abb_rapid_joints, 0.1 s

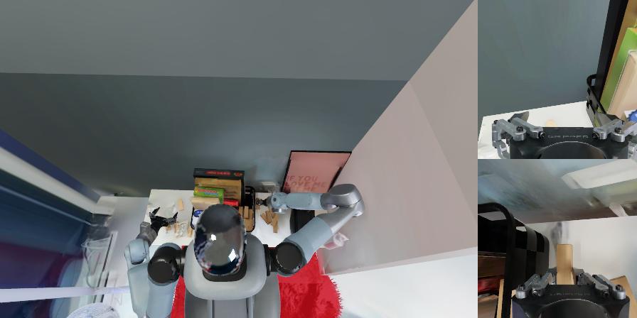R joints -150 -36 71 109 134 -1 22, 385 -175 39, 27 32 -91, -3 -94 -34, 24. L joints 108 -79 -73 -136 -17 33 41, 300 334 225, 79 -21 -57, -26 -97 -1, 104. Camera -89 -50 1445, 50 0 -87, -2 -100 -1
T_ROB_R: MoveAbsJ [-149.6,-36.2,71.1,109.3,134.2,-1.1,21.8], vmax, fine, tool0;
T_ROB_R: g_MoveTo 23.7;
T_ROB_L: MoveAbsJ [108.5,-78.5,-72.8,-135.6,-16.6,32.9,40.8], vmax, fine, tool0;
T_ROB_L: g_MoveTo 103.6;

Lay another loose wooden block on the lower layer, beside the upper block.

T_ROB_R: MoveAbsJ [-141.9,-31.9,71.4,118.0,137.1,-3.2,29.8], vmax, fine, tool0;
T_ROB_R: g_MoveTo 13.0;
